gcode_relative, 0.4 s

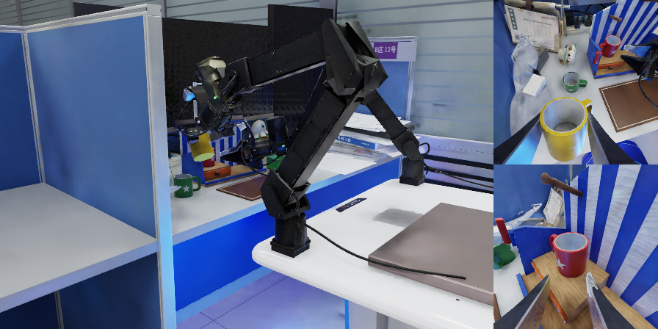R 464 26 71, 70 69 -18, 70 -71 0, 43. L 306 261 174, 74 -21 -64, -28 -96 0, 52. Camera -442 910 365, 65 -71 -25, -74 -68 0

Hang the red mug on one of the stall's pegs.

T1 G91 G1 X13.3 Y12.6 Z-2.5 A0.4 B-0.3 C-3.4 S65.7
T2 G91 G1 X0.0 Y0.0 Z0.0 A0.0 B0.0 C0.0 S38.9
